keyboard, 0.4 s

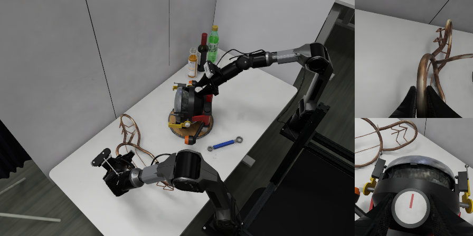R 94 830 805, -79 61 -11, -11 3 99, 42. L -223 915 513, -16 65 74, 71 -44 54, 12. Camera 1054, 0 79 62, 100 0 0

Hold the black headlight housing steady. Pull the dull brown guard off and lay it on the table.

R> f1 s3 e7 x17 L> a14 f39 s11 k1 j1 x12
